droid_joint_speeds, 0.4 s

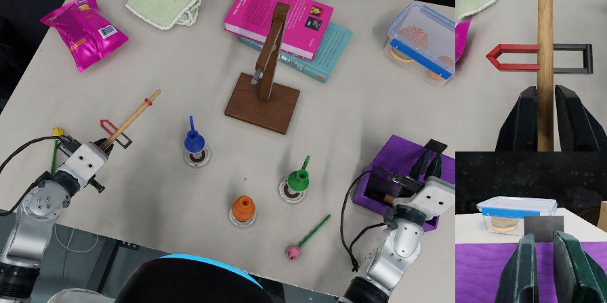R joints -20 -14 -26 13 10 -7 11, 386 -313 133, 97 -21 15, -21 -98 -2, 9. L joints 21 48 25 -23 -15 16 -26, 273 292 84, 89 -14 -43, -36 -81 -47, 11. Camera 88 -9 693, 36 9 -93, 25 -97 0

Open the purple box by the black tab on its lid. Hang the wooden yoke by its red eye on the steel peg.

[0.00, 0.00, 0.00, 0.00, 0.00, 0.00, 0.00, 0.89, -0.13, 0.03, -0.17, 0.01, 0.38, -0.49, 0.09, 1.00]
